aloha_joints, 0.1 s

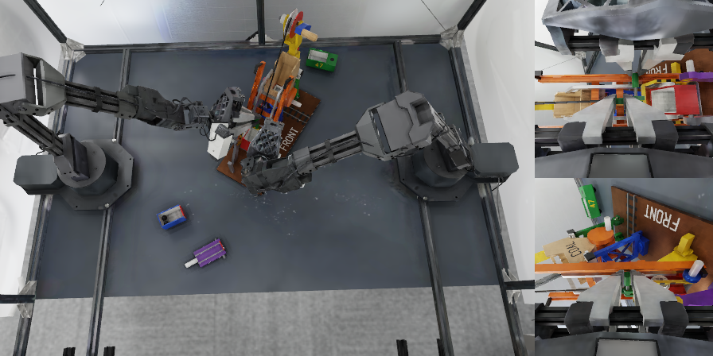R joints 9 37 -12 -49 93 -133, 72 -14 118, 79 -21 -57, -50 31 -81, 9. L joints 14 2 44 8 -20 61, 105 21 141, 17 -87 -46, -49 32 -81, 9. Camera -319 -13 968, 30 1 -95, -2 -100 -1
[0.240, 0.043, 0.775, 0.134, -0.342, 1.064, 0.15, 0.158, 0.652, -0.201, -0.852, 1.632, -2.327, 0.14]

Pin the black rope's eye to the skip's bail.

[0.240, 0.043, 0.775, 0.134, -0.342, 1.064, 0.00, 0.154, 0.656, -0.206, -0.858, 1.631, -2.327, 0.00]
